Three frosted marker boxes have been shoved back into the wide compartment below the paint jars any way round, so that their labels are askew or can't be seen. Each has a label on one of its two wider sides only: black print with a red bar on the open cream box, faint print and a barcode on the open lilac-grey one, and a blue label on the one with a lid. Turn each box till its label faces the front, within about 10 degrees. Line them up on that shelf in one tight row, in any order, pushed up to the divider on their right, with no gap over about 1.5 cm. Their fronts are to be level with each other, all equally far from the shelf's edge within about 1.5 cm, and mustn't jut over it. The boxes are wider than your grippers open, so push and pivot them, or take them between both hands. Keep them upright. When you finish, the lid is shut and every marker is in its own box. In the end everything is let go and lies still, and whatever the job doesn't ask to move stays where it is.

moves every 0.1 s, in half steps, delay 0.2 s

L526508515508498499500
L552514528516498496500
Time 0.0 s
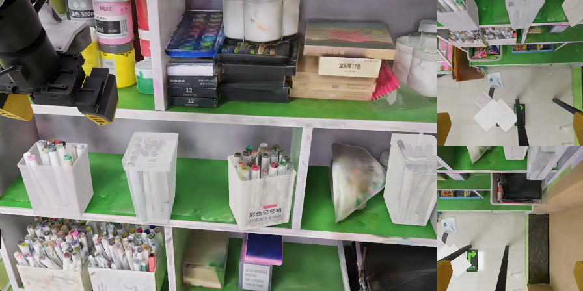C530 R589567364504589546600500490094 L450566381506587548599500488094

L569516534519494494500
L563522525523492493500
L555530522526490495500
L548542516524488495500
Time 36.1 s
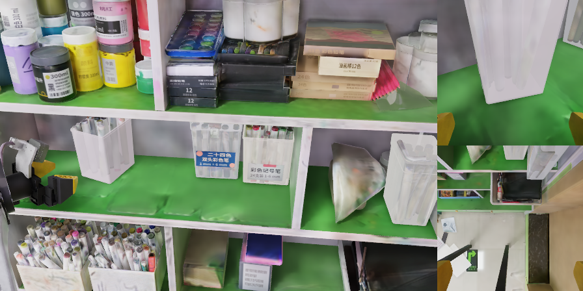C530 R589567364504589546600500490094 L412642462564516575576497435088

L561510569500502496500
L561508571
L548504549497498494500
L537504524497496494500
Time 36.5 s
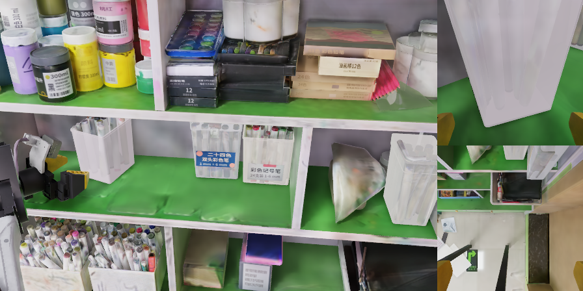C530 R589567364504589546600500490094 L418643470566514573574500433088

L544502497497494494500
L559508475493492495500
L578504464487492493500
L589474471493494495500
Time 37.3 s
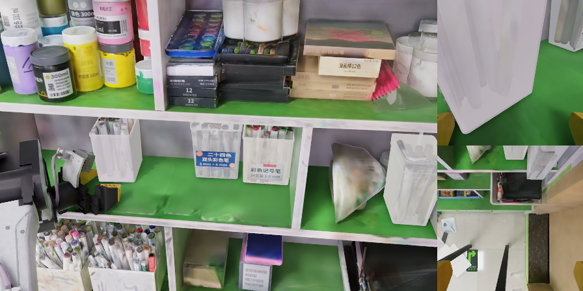C530 R589567364504589546600500490094 L437649464565514575576499435088

L580462498500490498500
L582462496500490498500
L588462493500492498500
L592462493500492498500
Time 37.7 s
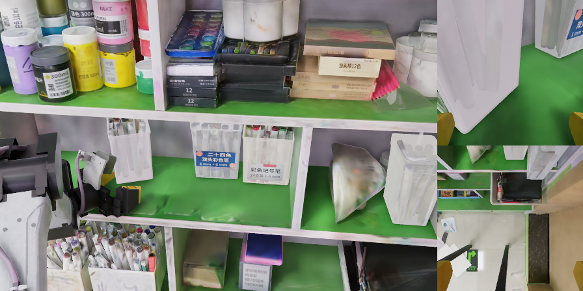C530 R589567364504589546600500490094 L448648462562514577578499438088

L591460499500492498500
L589460505502492498500
L588460516502492496500
L587460522502490498500
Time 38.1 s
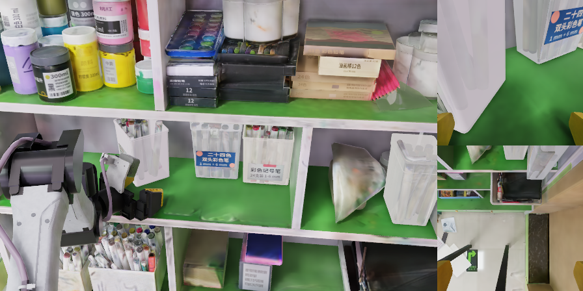C530 R589567364504589546600500490094 L460649459560515579580499440088

L580458529504490498500
L573458536504488498500
L556456544506486497500
L540454550508486497500
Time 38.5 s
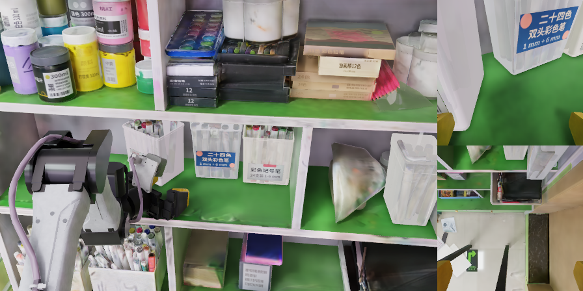C530 R589567364504589546600500490094 L474649460559517579580498440088

L526460547506488497500
L515470541504488498500
L496478519502490498500
L482484500502490498500
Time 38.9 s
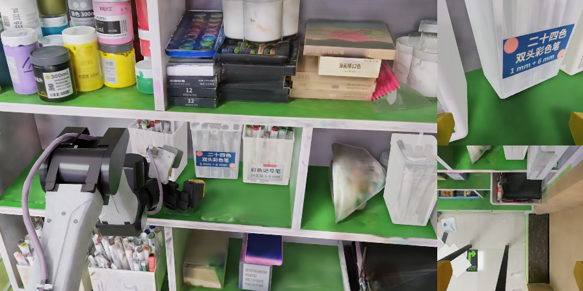C530 R589567364504589546600500490094 L481646465558515580581499442088

L476488489502492498500
L478490485500494498500
L473484489498492498500
L471474495502492498500
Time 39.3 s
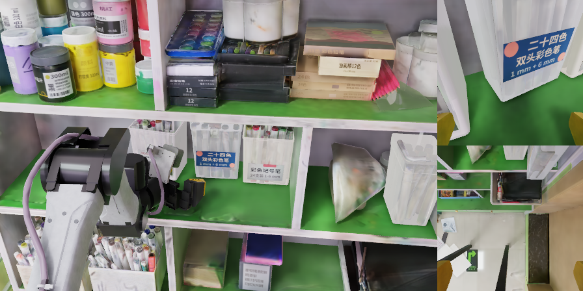C530 R589567364504589546600500490094 L481646464557514581582500443088

L475466497504494498500
L478458499506496497500
L479458496
L479454496
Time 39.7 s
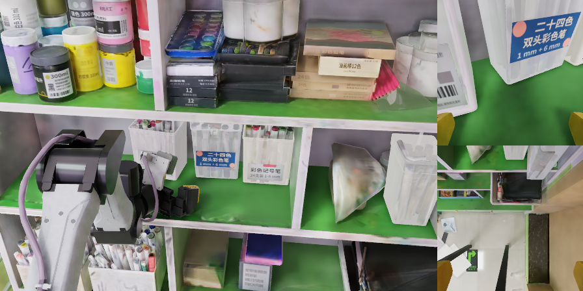C530 R589567364504589546600500490094 L477649462555516582583498445088

L486450500506498497500
L493448505506498499500
L497446506508498499500
L497450506506498499500
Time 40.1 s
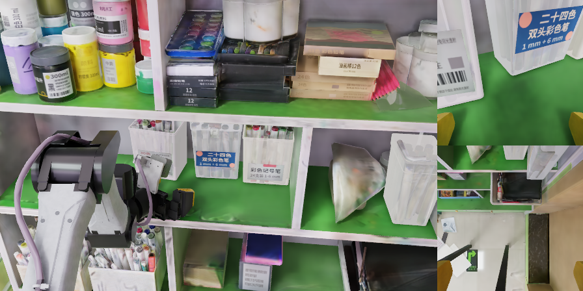C530 R589567364504589546600500490094 L475650460555517582583497445088

L497454506506498497500
L497454506506498497500
L497460506
L497474504
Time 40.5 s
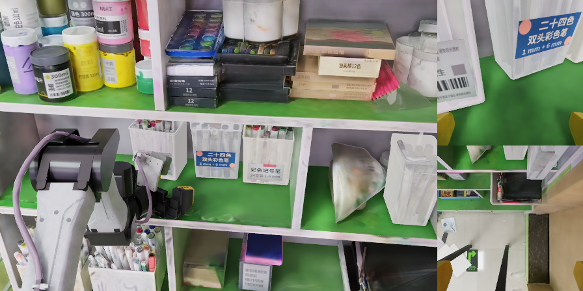C530 R589567364504589546600500490094 L475647460555516582583498445088

L498494500
L498506498
L498508500
L498504500
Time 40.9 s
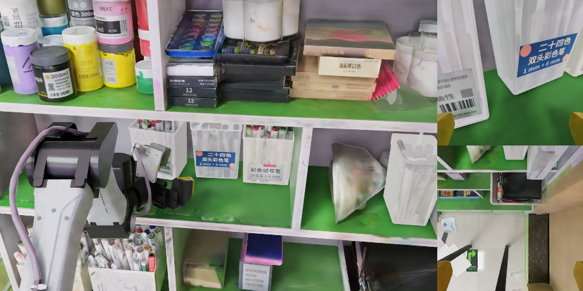C530 R589567364504589546600500490094 L475642461555513583583499445088

L498504500
L498504500
L498504502
L498504500
L498504500
L498504500
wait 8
L470504504
L440504507
L417502510502498500500
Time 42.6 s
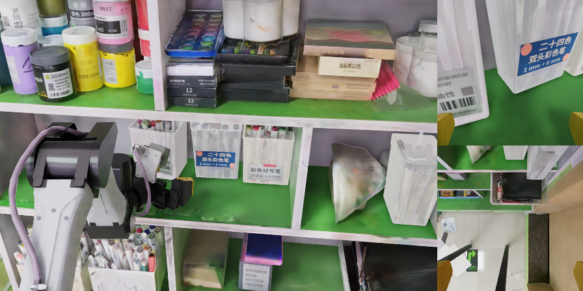C530 R589567364504589546600500490094 L474642461554513583584498445088

L441500509
L454500520504508500500
L455504530504512500500
L450510536504516502500
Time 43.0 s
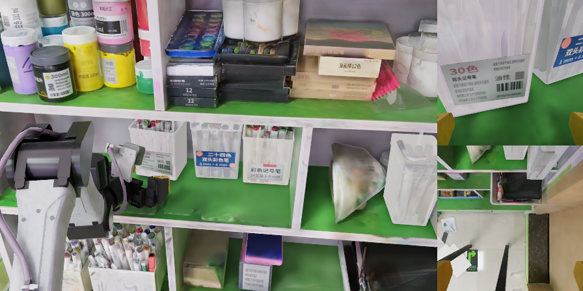C530 R589567364504589546600500490094 L460642462550513586587497450088

L457516525502512502500
L470516536504518502500
L488514554504528500500
L526512561504530500500
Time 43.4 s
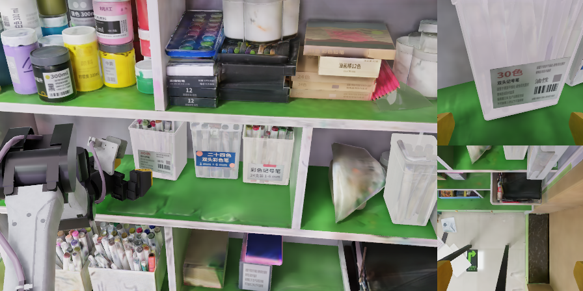C530 R589567364504589546600500490094 L450641468552512585586497448088

L557510554506530501500
L556510533506524501500
L565512518504518502500
L572516509502514502500
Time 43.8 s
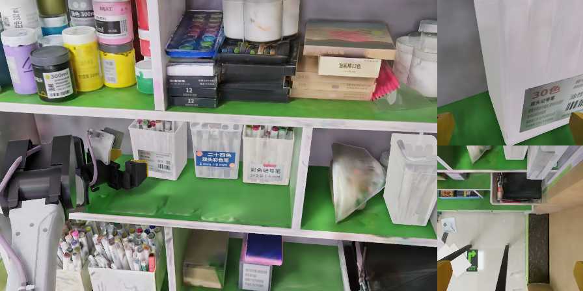C530 R589567364504589546600500490094 L449642479559511580580496441088

L579516505500506502500
L583516500500496502500
L580518496500488502500
L577520491496482500500
